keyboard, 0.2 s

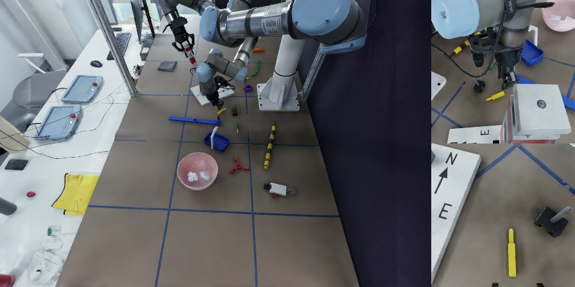R -6 929 938, 20 96 20, 71 0 -71, 42. L -159 696 1121, 39 78 -48, -87 15 -47, 34. Camera 1016, -1 82 58, 100 2 0

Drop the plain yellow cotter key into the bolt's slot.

R> d2 f10 w2
